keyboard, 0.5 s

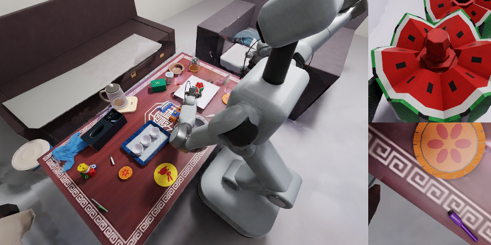R 427 825 912, -17 98 0, 1 0 100, 98. L 87 971 964, 15 54 83, 98 0 -18, 80. Camera 1035, 0 83 56, 100 0 0

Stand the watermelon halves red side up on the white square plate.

L> a1 f11 x16
